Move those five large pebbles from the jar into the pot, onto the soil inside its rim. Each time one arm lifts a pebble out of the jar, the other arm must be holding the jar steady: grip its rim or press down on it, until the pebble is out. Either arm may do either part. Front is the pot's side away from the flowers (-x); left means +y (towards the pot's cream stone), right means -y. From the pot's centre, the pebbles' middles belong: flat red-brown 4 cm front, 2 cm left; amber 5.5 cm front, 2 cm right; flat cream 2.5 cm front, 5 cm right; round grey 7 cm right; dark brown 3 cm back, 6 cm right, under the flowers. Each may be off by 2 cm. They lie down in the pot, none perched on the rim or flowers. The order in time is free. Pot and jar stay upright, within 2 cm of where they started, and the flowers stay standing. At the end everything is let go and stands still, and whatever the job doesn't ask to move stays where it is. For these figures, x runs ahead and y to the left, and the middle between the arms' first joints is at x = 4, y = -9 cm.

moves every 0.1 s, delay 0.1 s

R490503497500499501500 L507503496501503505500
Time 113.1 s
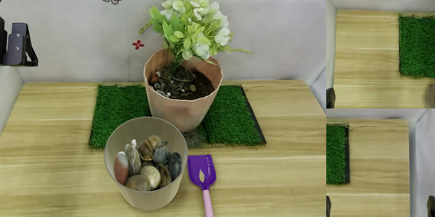C552 R608568334498588548600499507098 L431568324499588548600498507098

R481507495501498501500 L513507493503505509500
R462509490502495503500 L528509484506510516500
R450507486505494504500 L537509476509513520500
R441507482505493505500 L545510470511517523500
R438510481503493506500 L545512470513517524500
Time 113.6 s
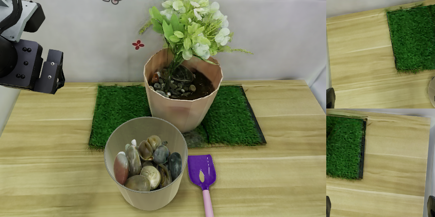C552 R593574331490588546598502519098 L445573318497585553598512487098

R436514481500493505500 L544514471514518524477
R435517482497494505500 L542513473516518522477
R433509483496494505483 L541510475520518518470
R432501485496494506483 L540507476523519514480
R429503484493492507475 L537506475525520510475
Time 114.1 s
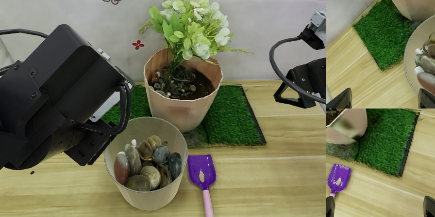C552 R563581321476589538592508539086 L472582302502576565575542449061

R425500482492491508483 L536505474525521507484
R425500480489490508475 L534504470526521506492
R425502478485490507483 L534503466527522505500
R424503478482490507481 L533501463526520504500
R424504476479489507488 L534501462525519504500
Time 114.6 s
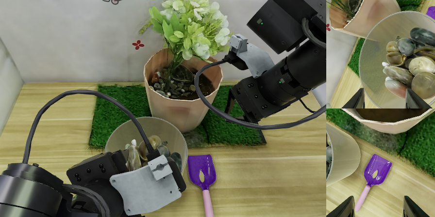C552 R531588311469594515582518554044 L491589283525557578537569438040

R423505476476489508493 L530499468520515500500
R423505477474490509500 L525499474517512498500
R427505480474491510500 L514501490511506496500
R431504483475492510500 L508506501507502496500
R441500487478494510500 L503503505505500496500
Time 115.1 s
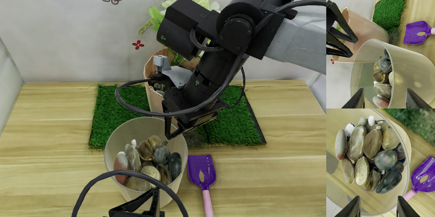C552 R505595306467593484575536555038 L500593273536546581523580445040

R448497490482495511500 L501497505505501498500
R464498490488497509500 L501494504504501498500
R476499490494498507500 L501494504504500498500
R486496491497499505500 L500494504504500498500
R489495494498500504500 L500494504504500498500
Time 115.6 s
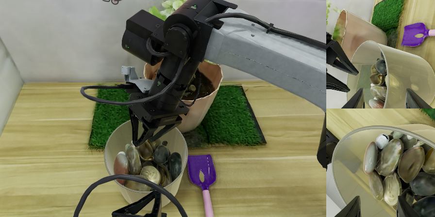C552 R491599303463587467570550552038 L501595273537544582523581446040

R493495496498500503500 L500495504503500498500
R493496497499500503500 L500496503
R493496497499500503500 L500497502
R493496497499500503500
R495496497
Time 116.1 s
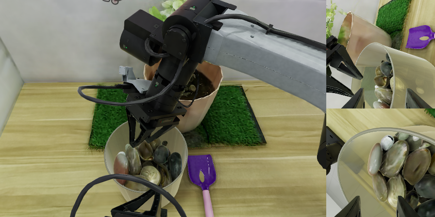C552 R490598303462586466569551551038 L501593274538541583525582448040

R496497498
R497498499
R498498500
hold
hold
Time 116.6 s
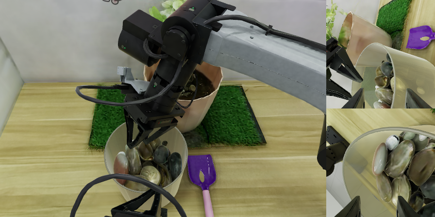C552 R489598302461585465569553550038 L501593274538541583525582448040

hold
R496498501502500502500 L504509502499501500500
R492498501504501503500 L507517505498502499500
R493508497502501501500 L506523512499503503500
R497518492500501498500 L503526515500503507500
R504518493499501496500 L500524517502503510495
R507509496499501496500 L499522517503503511495
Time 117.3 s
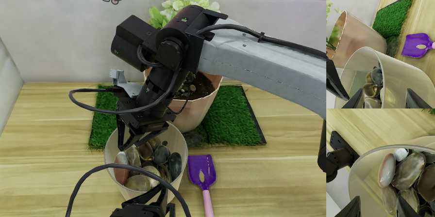C552 R485601301457584466566554552038 L504600278540541582533577446039

R507500499 L499516515503503510493
R507499500 L500513513503503510493
R506499500 L500509506501503508493
R507499500 L500507501500503507493
R506499500 L499505501500502506493
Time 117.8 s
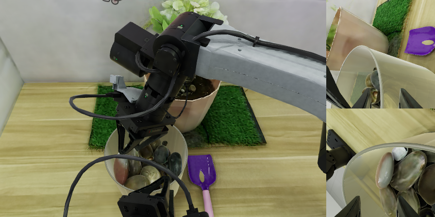C552 R485602300458584466567554551038 L505604284539540583529580447027

R506498500 L498504501500501504494
R505496501 L498503502501500503500
R504496501 L497502502
R502497501 L497502503
L497502503
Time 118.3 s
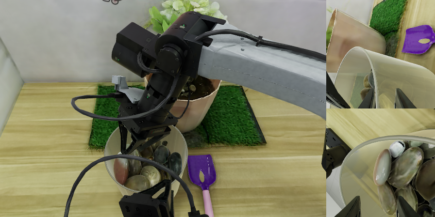C552 R486602300459585466568553551038 L505605283540542582525581446021

L497502502501499502495
L497502502501499502495
L497501503501498501495
L498501503501498501495
L498501503501499501495
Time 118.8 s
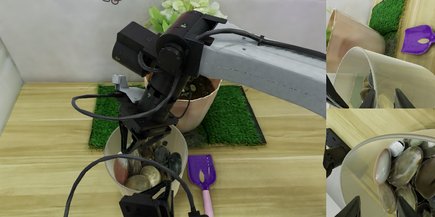C552 R486602300459585467568553551038 L505605283540542581525580446019

L498501503501499501506
L497501503
L497501503
L497501503
L497501503502499502500
L497501503502499502500
L497501503502499502500
L497501503502499502500
L497501503502499502500
L497501503502499502500
L497501503502499502500
L497501503502499502500
L497501503502499502500
L497501503502499502500
L497501503502499502500
L497501503502499502500
L497501503502499502500
L497501503502499502500
R495508499501500501495 L497501503502499502500
R489515497501501502495 L497501503502499502500
R488523495501501501494 L497501503502499502500
R489525489499500498500 L497501503502499502500
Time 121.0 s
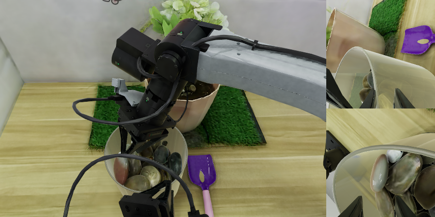C552 R484607300458585467568553551032 L505605283540542581526580446019

R491518488500500498500 L497501503502499502500
R491512491 L497501503502499502500
R494511495 L497501503502499502500
R496507499 L497501503502499502500
R496505500 L497501503502499502500
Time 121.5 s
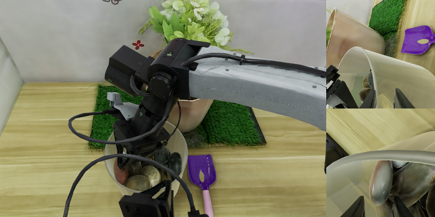C552 R483611297460585467569552551030 L505605283540542581526580446019

R496504500 L497501503502499502500
R496504500 L497501503502499502500
R496504500 L497501503502499502500
R497504500 L497501503502499502500
R497504499 L498501503502499502500
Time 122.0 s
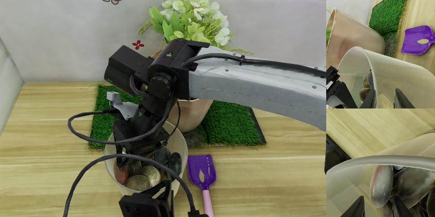C552 R482611297459585467568552551030 L505605283540542581526580446019

R498505500 L497501503502499502500
R499504500 L497501503502499502500
R499504501 L497501503502499502500
R499504501 L497501503502499502500
R499504501 L497501503502499502500
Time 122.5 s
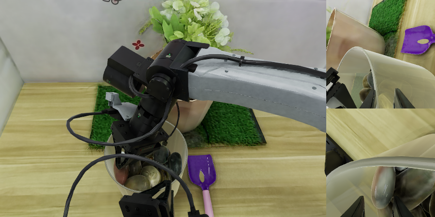C552 R482611297459585467568552551030 L505605283540542581526580446019

R500502501 L497501503502499502500
L497501503502499502500
L497501503502499502500
R495494501501500503500 L497501503502499502500
R489489502502500505500 L497501503502499502500
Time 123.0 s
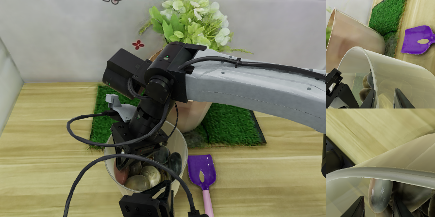C552 R482612297460585467569552551030 L505605283540542581526580446019

R491493499501500503500 L497501503502499502500
R493498496 L497501503502499502500
R495503494500500501500 L497501503502499502500
R496507492499499500500 L497501503502499502500
R500508492 L497501503502499502500
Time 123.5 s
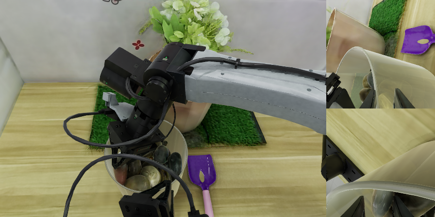C552 R480612297457585469568553551030 L505605283540542581526580446019

R501507492498499498500 L497501503502499502500
R501506493 L497501503502499502500
R500505494 L497501503502499502500
R500505494 L497501503502499502500
R501504494 L497501503502499502500
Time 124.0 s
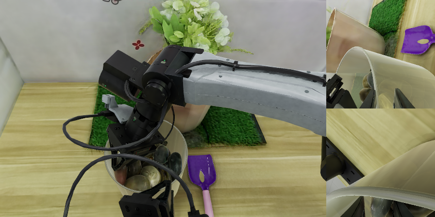C552 R480613296458585469568552551030 L505605283540542581526580446019

R501502495498499500495 L497501503502499502500
R501501496498500500495 L497501503502499502500
R501501497498500500491 L497501503502499502500
R501500497498500500491 L497501503502499502500
R501500497498500500491 L497501503502499502500
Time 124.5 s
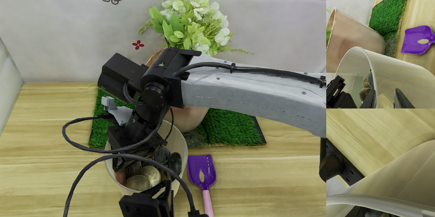C552 R479614296459586469568552552024 L505605283540542581526580446019

R501500497498500500495 L497501503502499502500
R501500497498500500495 L497501503502499502500
R501500497498500500495 L497501503502499502500
R501500497498500500506 L497501503502499502500
R501500497 L497501503502499502500
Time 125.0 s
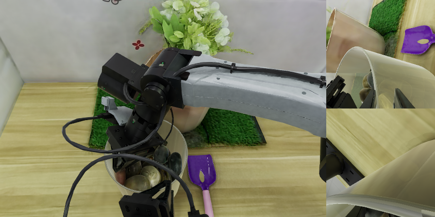C552 R479614296459586469568552552024 L505605283540542581526580446019

R501500497 L497501503502499502500
R501500497 L497501503502499502500
R501500497 L497501503502499502500
R501500497 L497501503502499502500
R501500497 L497501503502499502500
R501500497 L497501503502499502500
R501500497 L497501503502499502500
R501500497 L497501503502499502500
R501500497 L497501503502499502500
R501500497 L497501503502499502500
R503488502499500501500 L497501503502499502500
R505476507499500503500 L497501503502499502500
R507468508499499502500 L497501503502499502500
R506461509499498503500 L497501503502499502500
R504450515511494508506 L497501503502499502500
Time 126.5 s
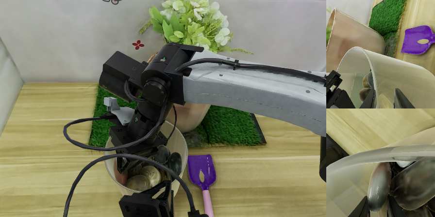C552 R482610294463586465570551550020 L505605283540542581526580446019

R505445522523490513500 L497501503502499502500
R513457523531484511506 L497501503502499502500
R500500500500500500506 L497501503502499502500
R500500500500500500500 L497501503502499502500
R499506501497502498506 L497501503502499502500
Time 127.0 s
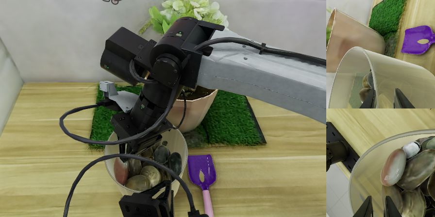C552 R484602296460587470562549561014 L505605283540542581526580446019

R500501504 L497501503502499502500
R500497504502500501506 L497501503502499502500
R500497505502500501506 L497501503502499502500
R500497505502500501506 L497501503502499502500
R499496505502500501506 L497501503502499502500
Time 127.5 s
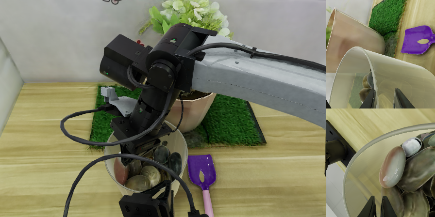C552 R484604295462587468563550559007 L505605283540542581526580446019

R499496505502500501506 L497501503502499502500
R499496505502500501506 L497501503502499502500
R499496505502500501506 L497501503502499502500
R499496504502500501506 L497501503502499502500
R499496503502500501506 L497501503502499502500
